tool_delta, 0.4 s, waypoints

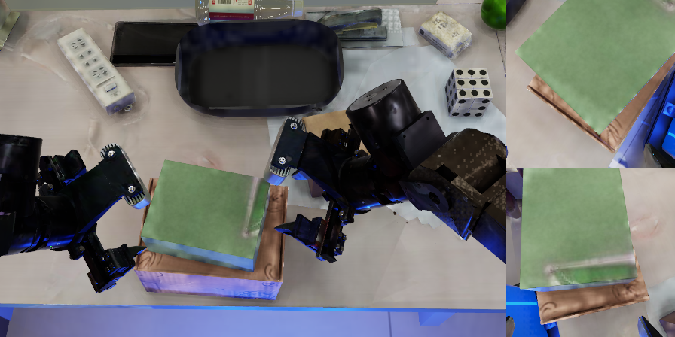R 22 629 268, -67 73 13, 28 9 96, 76. L -190 631 255, 42 83 37, 50 13 -86, 88. Camera 851, -4 89 45, 100 4 0

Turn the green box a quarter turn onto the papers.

R509489506511496497499 L506507500492498505500
